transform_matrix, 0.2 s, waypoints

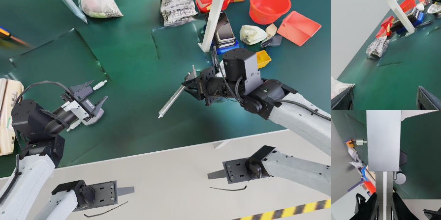R 277 -97 203, 49 70 -53, -62 -15 -77, 16. L 302 190 216, 65 -75 -12, -63 -45 -64, 63. Camera -4 5 700, 39 -4 -92, -16 -99 -3
right matrix: 0.613 -0.623 0.486 0.277 -0.702 -0.147 0.696 -0.097 -0.363 -0.768 -0.528 0.203; gripper: 0.016
left matrix: -0.426 -0.630 0.649 0.302 -0.486 -0.446 -0.752 0.190 0.763 -0.636 -0.116 0.216; gripper: 0.063

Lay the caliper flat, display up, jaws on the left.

right matrix: 0.771 -0.574 0.275 0.264 -0.412 -0.122 0.903 -0.036 -0.485 -0.810 -0.330 0.225; gripper: 0.000
left matrix: -0.687 -0.594 0.419 0.293 -0.350 -0.235 -0.907 0.155 0.637 -0.770 -0.046 0.195; gripper: 0.062
